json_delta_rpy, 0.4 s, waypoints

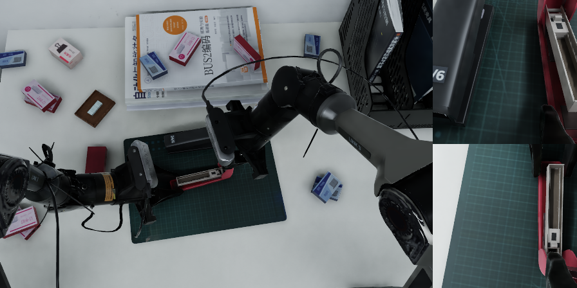R 282 -41 96, -14 46 -88, 96 27 -1, 25. L 257 60 15, 22 -81 -54, -96 -27 0, 27. Camera -3 -10 854, 38 -2 -93, -3 -100 0

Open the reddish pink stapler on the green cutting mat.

{"right": {"position": {"x": 9.0, "y": -23.0, "z": -1.1}, "rotation": {"roll": -0.5, "pitch": -1.1, "yaw": -0.5}, "grip": 0.22}, "left": {"position": {"x": 2.1, "y": 2.0, "z": 0.0}, "rotation": {"roll": 0.0, "pitch": 0.3, "yaw": 0.7}, "grip": 0.16}}
